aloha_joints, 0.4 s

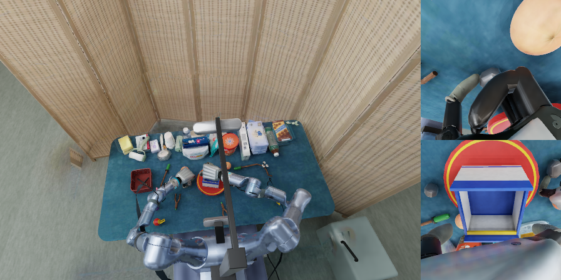R joints 37 -104 66 -110 -143 -34 -28, 403 2 173, 31 -8 -95, 24 97 0, 98, tips -13 69 140, -17 156 143, -32 80 99, -43 85 79, -59 88 69. L joints -19 -114 -77 -73 -87 29 -110, 421 142 15, -24 -25 -94, 73 -68 0, 33, tips 14 92 122, 34 126 144, 27 81 76, 46 85 70, 60 86 57. Camera -117 35 1324, 54 -3 -84, -8 -100 -2
[-0.340, -1.990, -1.347, -1.282, -1.520, 0.509, -1.913, 0.32, 0.014, 0.092, 0.122, 0.034, 0.126, 0.144, 0.027, 0.081, 0.076, 0.046, 0.085, 0.070, 0.060, 0.086, 0.057, 0.643, -1.808, 1.148, -1.925, -2.498, -0.600, -0.494, 0.94, -0.013, 0.069, 0.140, -0.017, 0.156, 0.143, -0.032, 0.080, 0.099, -0.043, 0.085, 0.079, -0.059, 0.088, 0.069]

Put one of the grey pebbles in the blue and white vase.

[-0.340, -1.889, -1.311, -1.431, -1.408, 0.507, -2.154, 0.00, 0.014, 0.092, 0.122, 0.034, 0.126, 0.144, 0.027, 0.081, 0.076, 0.046, 0.085, 0.070, 0.060, 0.086, 0.057, 0.643, -1.808, 1.148, -1.925, -2.498, -0.600, -0.494, 1.00, -0.013, 0.069, 0.140, -0.017, 0.156, 0.143, -0.032, 0.080, 0.099, -0.043, 0.085, 0.079, -0.059, 0.088, 0.069]
